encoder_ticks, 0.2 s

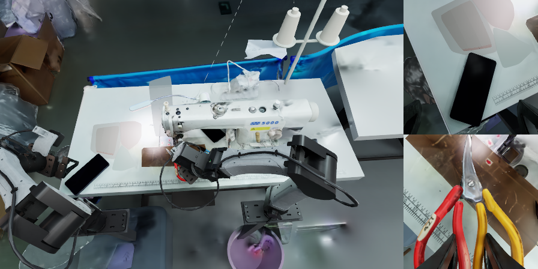R joints 67 85 45 -21 13 20, 166 -14 68, 39 35 -85, 69 -72 2, 29. L joints 51 64 53 -71 31 73, 185 400 162, 48 -23 -84, -42 -91 1, 98. Camera -154 -46 851, 50 -3 -86, -7 -100 0
2811,3014,2561,1806,2198,2274,29,2623,2771,2656,1234,2405,2883,98

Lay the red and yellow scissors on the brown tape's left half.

2817,3188,2698,1884,2181,2245,14,2623,2771,2656,1234,2405,2883,98
